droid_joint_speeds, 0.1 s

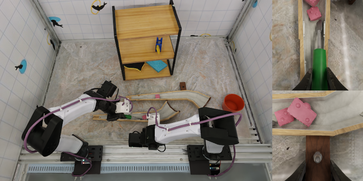R joints 87 99 53 -47 31 87, 108 -48 35, 53 -8 -84, -3 -100 8, 30. L joints -33 79 39 -34 29 56, 176 100 60, -4 -54 -84, -100 3 3, 18. Camera -179 5 951, 49 3 -87, 0 -100 -4

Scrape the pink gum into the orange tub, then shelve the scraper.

[0.00, 0.00, 0.00, 0.00, 0.00, 0.00, 0.83, 0.28, -0.14, 0.37, -0.72, 0.11, 0.43, 0.95]
